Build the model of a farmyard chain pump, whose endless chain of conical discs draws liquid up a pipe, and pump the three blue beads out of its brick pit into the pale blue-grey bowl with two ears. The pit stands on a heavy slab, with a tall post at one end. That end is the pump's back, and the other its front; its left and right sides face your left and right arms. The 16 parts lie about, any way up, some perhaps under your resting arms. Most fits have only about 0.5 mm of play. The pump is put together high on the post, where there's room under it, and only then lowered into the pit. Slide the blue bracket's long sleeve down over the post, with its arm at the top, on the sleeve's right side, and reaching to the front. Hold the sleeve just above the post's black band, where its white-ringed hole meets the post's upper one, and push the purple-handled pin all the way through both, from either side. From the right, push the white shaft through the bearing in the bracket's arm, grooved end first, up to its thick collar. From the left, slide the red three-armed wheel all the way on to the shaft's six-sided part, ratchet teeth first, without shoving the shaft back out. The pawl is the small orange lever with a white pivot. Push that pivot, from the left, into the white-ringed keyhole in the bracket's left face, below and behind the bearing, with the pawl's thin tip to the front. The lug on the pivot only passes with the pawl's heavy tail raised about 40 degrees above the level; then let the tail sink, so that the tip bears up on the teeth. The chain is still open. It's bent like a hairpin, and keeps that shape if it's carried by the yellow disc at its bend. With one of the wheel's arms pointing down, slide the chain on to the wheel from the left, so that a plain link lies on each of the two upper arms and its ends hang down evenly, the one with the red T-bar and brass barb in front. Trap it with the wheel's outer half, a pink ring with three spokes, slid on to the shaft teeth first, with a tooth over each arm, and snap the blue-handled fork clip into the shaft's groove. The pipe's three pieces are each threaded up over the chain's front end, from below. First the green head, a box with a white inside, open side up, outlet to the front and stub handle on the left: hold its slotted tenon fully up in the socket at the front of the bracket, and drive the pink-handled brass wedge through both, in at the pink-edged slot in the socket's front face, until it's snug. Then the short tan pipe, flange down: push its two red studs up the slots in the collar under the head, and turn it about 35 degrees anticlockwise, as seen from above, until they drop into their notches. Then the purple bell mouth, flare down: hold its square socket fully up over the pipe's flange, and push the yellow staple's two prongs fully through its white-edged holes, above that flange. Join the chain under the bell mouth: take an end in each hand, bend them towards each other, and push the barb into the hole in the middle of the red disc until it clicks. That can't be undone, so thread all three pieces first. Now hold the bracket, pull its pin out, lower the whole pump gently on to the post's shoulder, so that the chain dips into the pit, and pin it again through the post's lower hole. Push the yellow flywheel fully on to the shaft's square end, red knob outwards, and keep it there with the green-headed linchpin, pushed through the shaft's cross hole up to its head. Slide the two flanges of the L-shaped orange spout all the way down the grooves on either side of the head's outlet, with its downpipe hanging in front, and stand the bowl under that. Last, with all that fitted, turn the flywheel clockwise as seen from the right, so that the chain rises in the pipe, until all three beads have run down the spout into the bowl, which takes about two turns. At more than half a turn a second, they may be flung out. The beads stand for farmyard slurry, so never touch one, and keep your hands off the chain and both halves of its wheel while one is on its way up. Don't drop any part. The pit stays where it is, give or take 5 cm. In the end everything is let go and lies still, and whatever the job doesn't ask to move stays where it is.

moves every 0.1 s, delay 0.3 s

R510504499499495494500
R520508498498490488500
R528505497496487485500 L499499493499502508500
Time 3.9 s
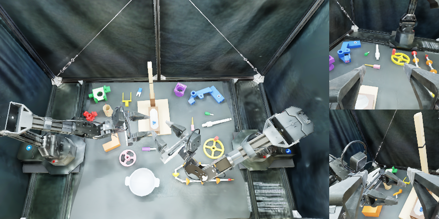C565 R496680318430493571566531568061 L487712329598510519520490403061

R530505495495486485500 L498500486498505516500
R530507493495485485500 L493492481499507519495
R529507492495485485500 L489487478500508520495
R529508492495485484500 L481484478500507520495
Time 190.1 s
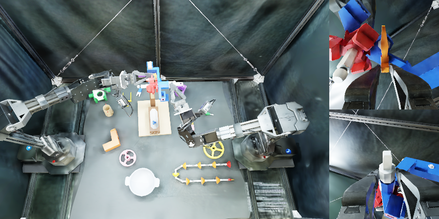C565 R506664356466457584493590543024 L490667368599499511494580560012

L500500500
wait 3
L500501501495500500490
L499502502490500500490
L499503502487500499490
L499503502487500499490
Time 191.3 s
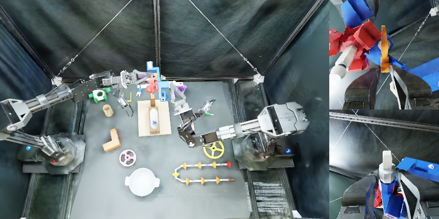C565 R506664356466457584493590543024 L490668369599500511494588547012

L499504502485500498490
L499504502485500498490
L499502502489499499490
L499501501494500499490
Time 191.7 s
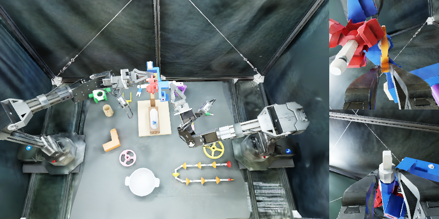C565 R506664356466457584493590543024 L490670369599501511496595532012

L499500501497500499490
hold
hold
L500500501499500500514
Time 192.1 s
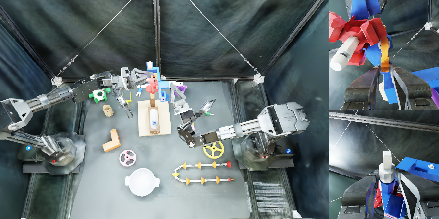C565 R506664356466457584493590543024 L490671369599501511497597523012

L500499500500500500508
L500501500499500500505
hold
L492500499
L484500498
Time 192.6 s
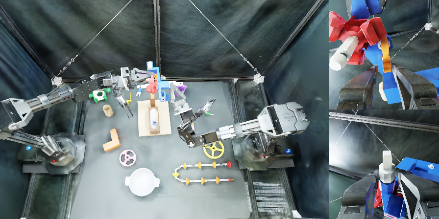C565 R506664356466457584493590543024 L490671369599501511497597522020

L485500499
L483499500
L483501500
L483501500
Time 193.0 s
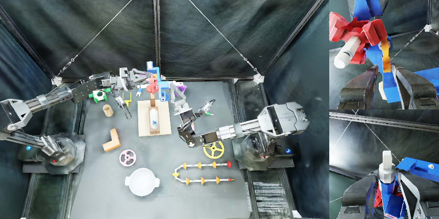C565 R506664356466457584493590543024 L489671369600500510497598522020

L485501499
L486501499
L487502499
L487502500
